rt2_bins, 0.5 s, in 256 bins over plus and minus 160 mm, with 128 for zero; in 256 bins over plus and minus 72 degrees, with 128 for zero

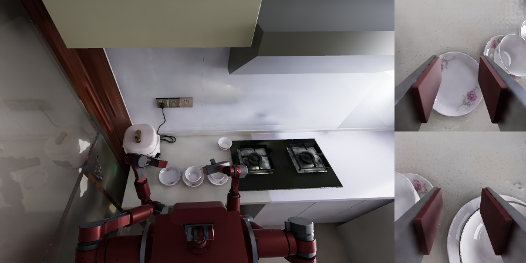R 514 -111 105, 57 27 -78, 31 -95 -10, 34. L 518 198 169, 38 -48 -79, -48 -83 27, 34. Camera -119 19 1201, 66 -4 -75, -5 -100 1

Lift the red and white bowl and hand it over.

0 216 59 127 101 122 163 160 128 128 128 128 128 128 161
